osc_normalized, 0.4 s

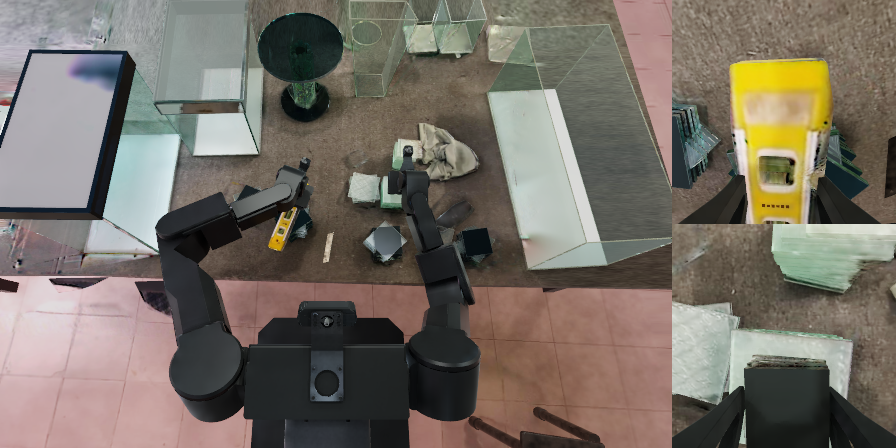R 538 -220 87, 38 6 -92, -1 -100 -7, 50. L 472 105 106, 3 6 -100, -35 -93 -7, 39. Camera 30 -9 1179, 33 -1 -94, -1 -100 1

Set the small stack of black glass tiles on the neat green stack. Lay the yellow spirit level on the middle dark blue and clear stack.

[-0.007, 0.008, -0.028, -0.002, 0.006, 0.007, 0.23, 0.004, -0.002, -0.044, 0.005, 0.004, -0.001, 0.48]
